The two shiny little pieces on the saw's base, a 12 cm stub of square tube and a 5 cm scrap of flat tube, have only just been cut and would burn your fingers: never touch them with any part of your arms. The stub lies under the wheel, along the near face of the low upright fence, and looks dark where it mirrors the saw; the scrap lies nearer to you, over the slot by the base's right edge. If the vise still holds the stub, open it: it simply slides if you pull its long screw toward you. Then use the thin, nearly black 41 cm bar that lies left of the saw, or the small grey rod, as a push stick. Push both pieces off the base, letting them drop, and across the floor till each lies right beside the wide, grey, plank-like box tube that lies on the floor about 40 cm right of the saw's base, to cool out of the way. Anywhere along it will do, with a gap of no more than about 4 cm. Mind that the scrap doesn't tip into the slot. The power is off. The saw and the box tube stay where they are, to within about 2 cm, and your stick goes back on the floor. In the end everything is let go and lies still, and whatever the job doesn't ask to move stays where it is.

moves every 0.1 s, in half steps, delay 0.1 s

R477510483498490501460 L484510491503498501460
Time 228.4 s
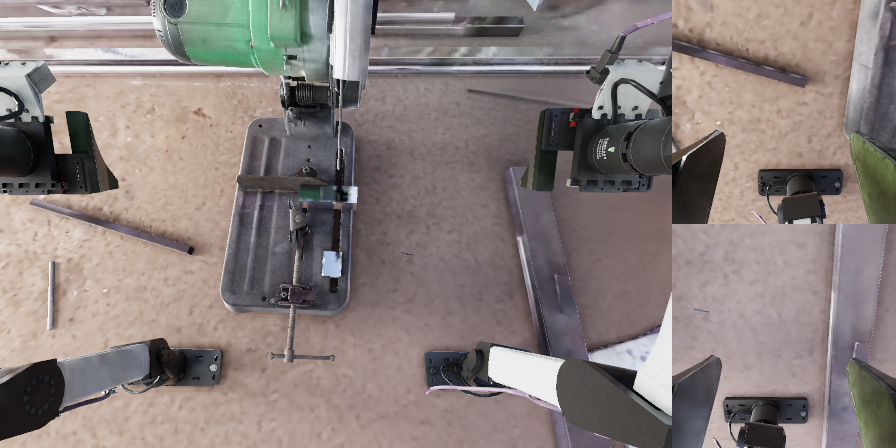C571 R586611309502587549600500497087 L410610310502587549600499498087

R454522467497480499460 L471522483506496500460
R434528453497470499464 L459528474511496500465
R448510461503476497488 L469510479515498501488
R451506464508476497493 L473500484522502503493
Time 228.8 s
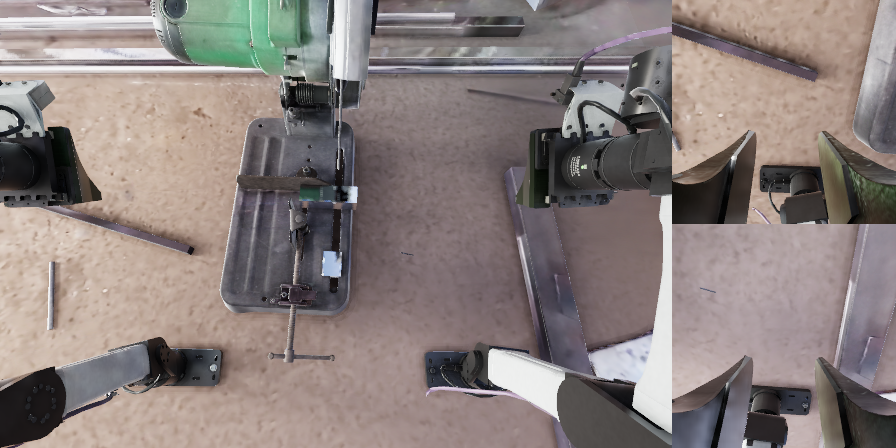C571 R579616304497590544600501506040 L404616307499588547600499503040

R447514464506474498500 L472504487522504503500
R435526455501468497500 L463516479520502501500
R452514466503476497500 L474506488517504500500
R454514467506478498500 L478506491520506501500
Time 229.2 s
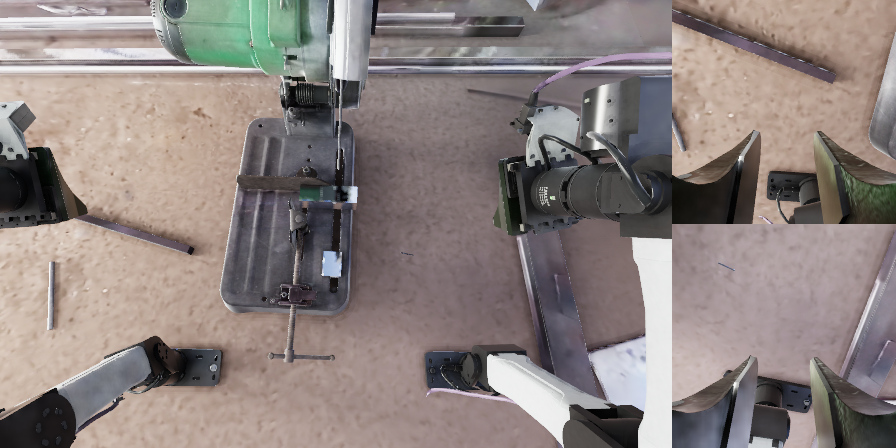C571 R569620297490590542598501522036 L398620302496586551600500507037

R450516467504476499500 L475508490520506501500
R440524456501472497500 L467518480520504501500
R454516467503480497500 L477506489520506501500
R459518468503484497500 L478506491520508503500
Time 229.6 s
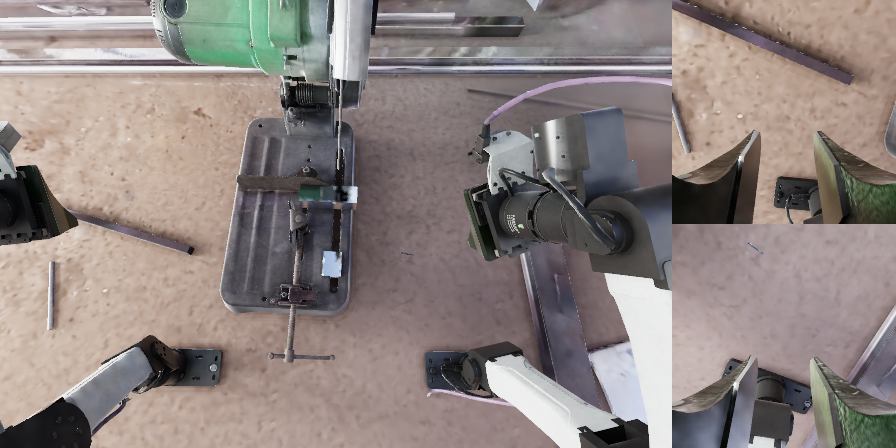C571 R559624290483591538592501539036 L392625299495584554599500510037

R456520467503484497500 L474508492522508503500
R445526458501480497500 L467516484522504503500
R459516468504486499500 L478506491518506504500
R460516470504488499500 L478504493521508505500
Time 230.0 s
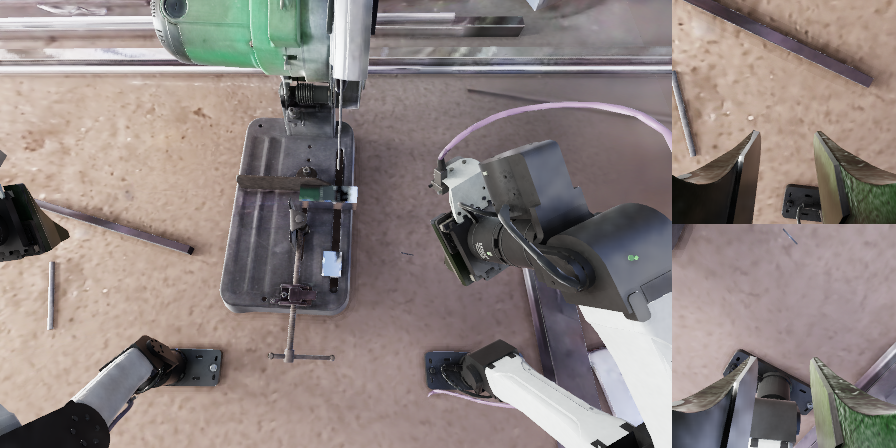C571 R550628283479592534585501553036 L386629295493581558599499513037

R453516470504486499500 L474506492521508505500
R442524461501480497500 L464516483521504505500
R459516474504488499500 L478506493519506506500
R460514476504488499500 L479506495521508505500
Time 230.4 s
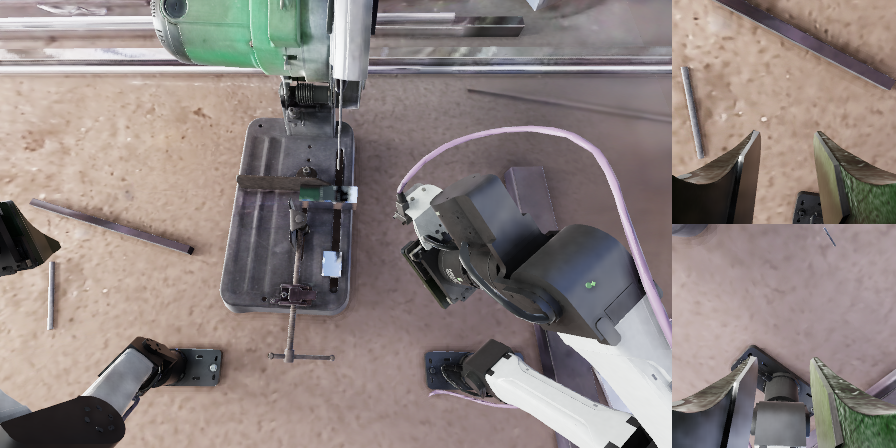C571 R541632277475592529576501565036 L379634291491579561599499516037

R453516474504486499500 L472506493522508507500
R440520464503480497500 L463514486522504507500
R433524462501476496500 L460518484522506507500
R430524465500478494500 L461520486524506506500
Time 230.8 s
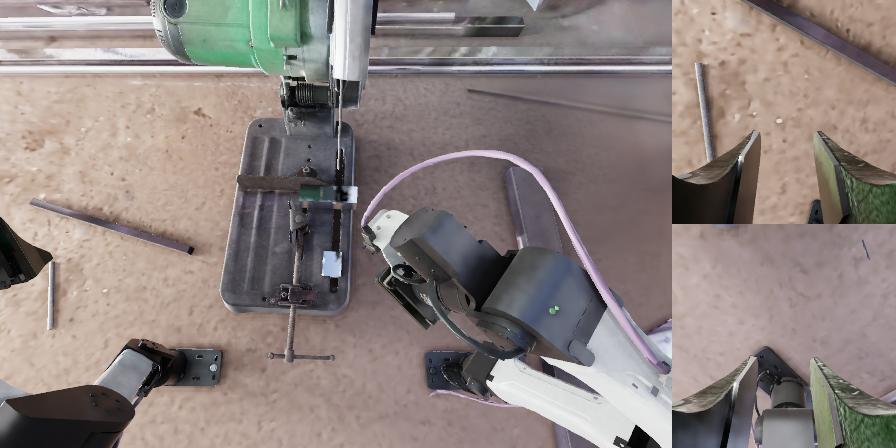C571 R533634270472593524566500575036 L373638288489575565598499519037

R434524470500478494500 L460518489524506506500
R432522469501478496500 L459522491522508507500
R430518470502476495500 L457526492521508505500
R430512470503476497500 L459526491521506505500
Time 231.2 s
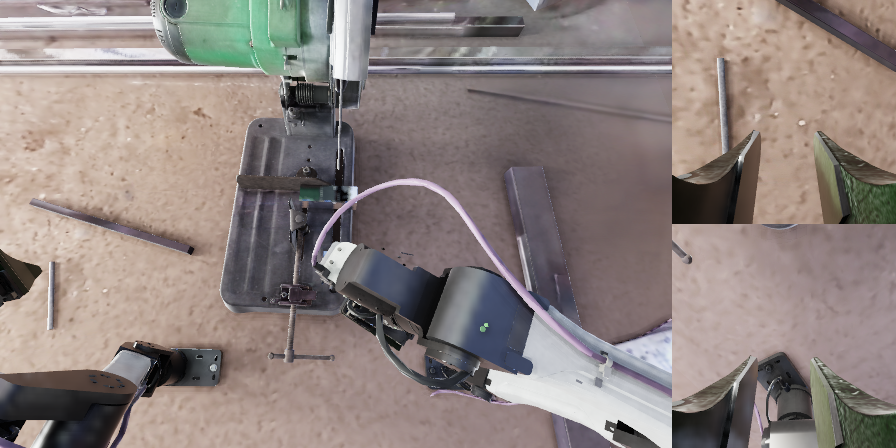C571 R522639263473595517552500586036 L366643283485571569598500522037

R426508471504476499500 L458526490521506505500
R420500471504474501500 L458526490522506507500
R423496474503474501500 L461522491521506505500
R422500471503472501500 L467526491521506505500
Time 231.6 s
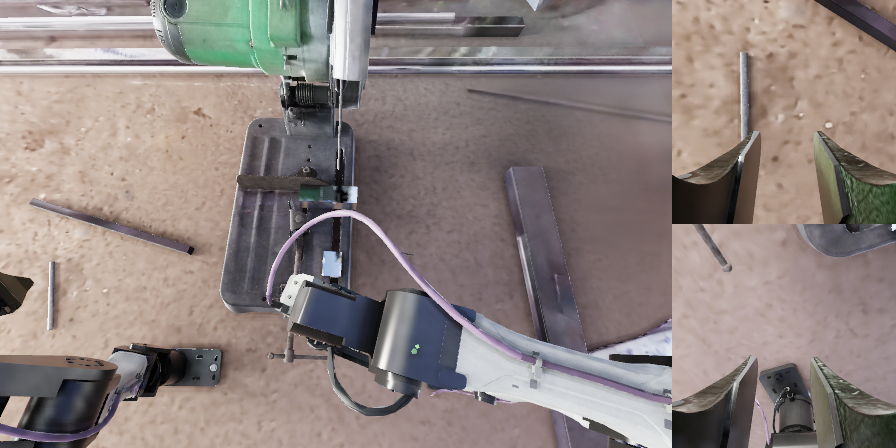C571 R511643256475596511537499593036 L358649278482567572597499524037

R423504468502468499500 L469526492522506507500
R426504465500466500500 L474526492521506505500
R428516464499466498500 L478526491521506505500
R431530467497468499500 L480526490519506506500
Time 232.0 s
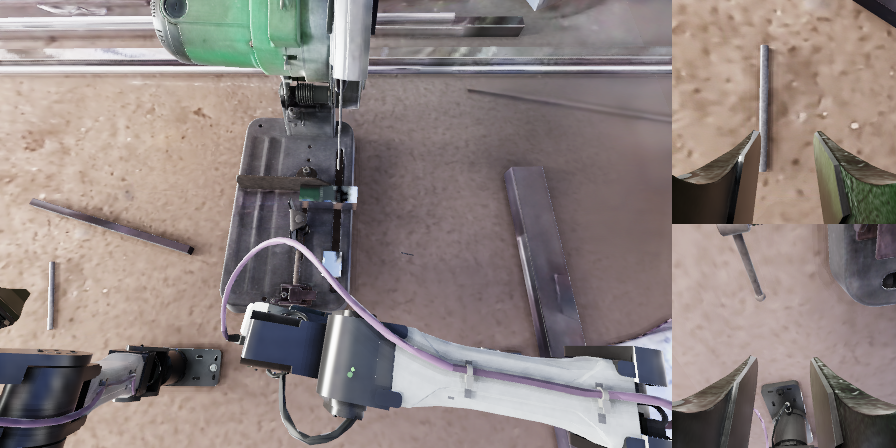C571 R500646251476597507522498597036 L352655274481563575597499526037

R437536467497470499500 L487526492519506506500
R451550475496478501500 L491530493519508506500
R464558483498484505500 L495530493519508506500
R477556489498490505500 L498526494518508504500
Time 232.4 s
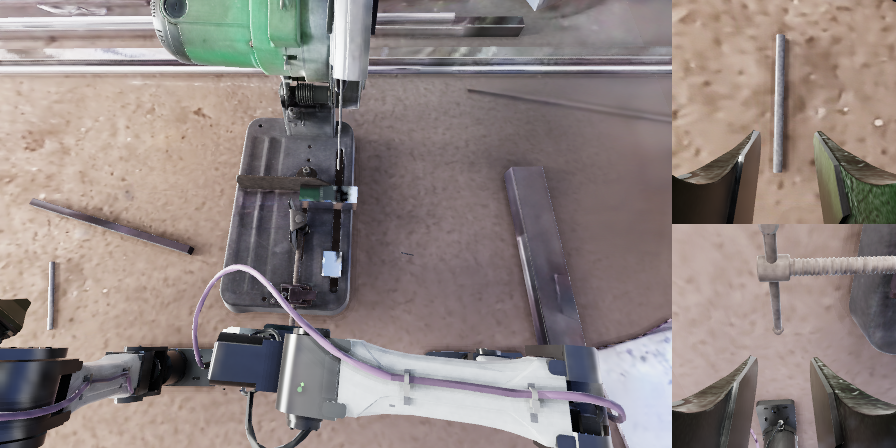C571 R492653247478597504510498600036 L349661271479559578596499526037

R488562491496492501500 L501522496518508504500
R488554491497494503500 L501518497517506505500
R488550491 L504518501516506503500
R491544493 L505514502516506503500
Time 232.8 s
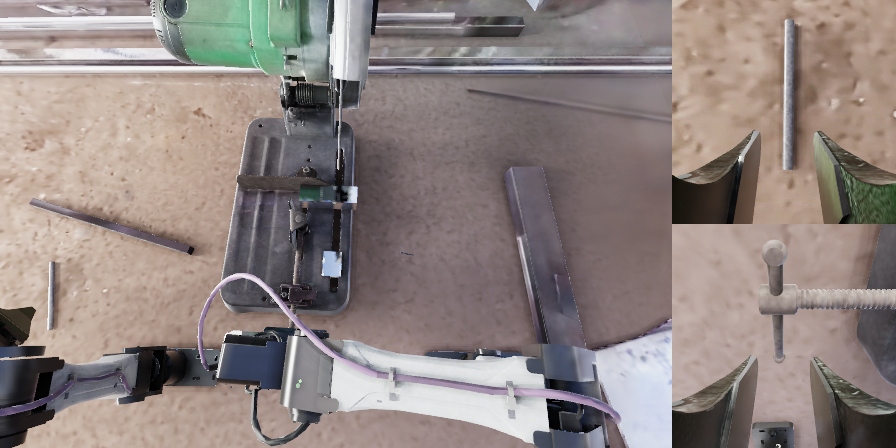C571 R491661247477597503508498600036 L347666268479556580597500526037

R491536493 L506510504516506503500
R495530491 L508504506515504501500
R497528491 L510498509513504500500
R499528492 L511494513512504498500
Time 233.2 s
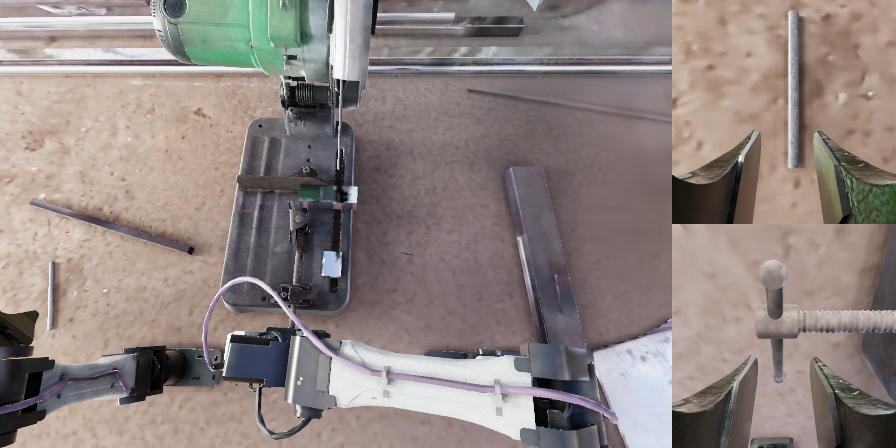C571 R490666247475597503508498600036 L346669267479555581597501525037

R499530492 L511494513512504498500
R501530491497496497500 L511494513512504498500
R501524491497496497500 L511494513512504498500
R503518490 L512496510511502496500
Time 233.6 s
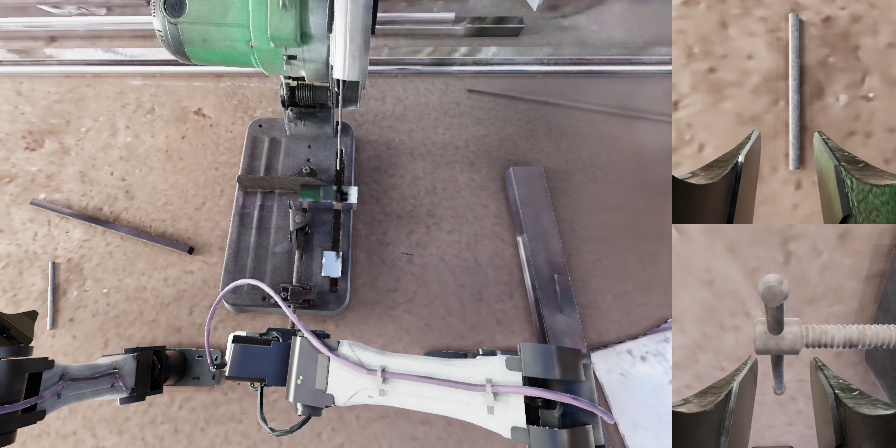C571 R490669247475597503508498600036 L346668267479553582597501524037

R502514493 L509498507508502497500
R504512492496496495500 L505498502
R506512492498496494500
R506512492498496494500
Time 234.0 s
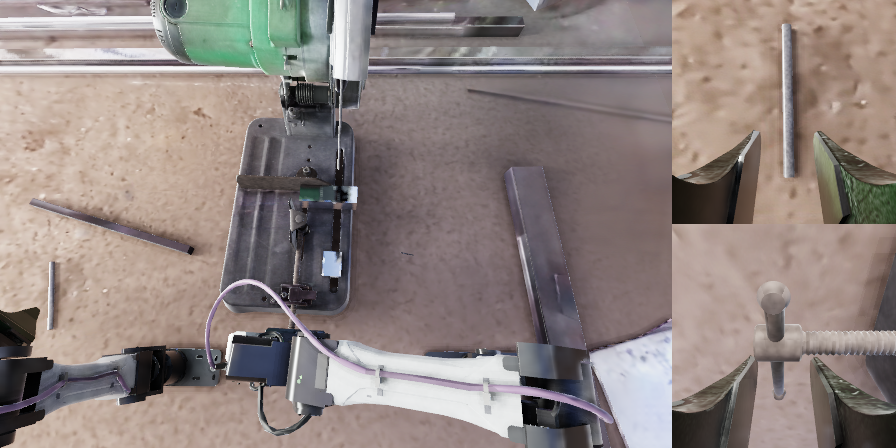C571 R489669247474597503507499600036 L347668268480550584597500523037

R506508492
R504506494
R506504498
R504502499
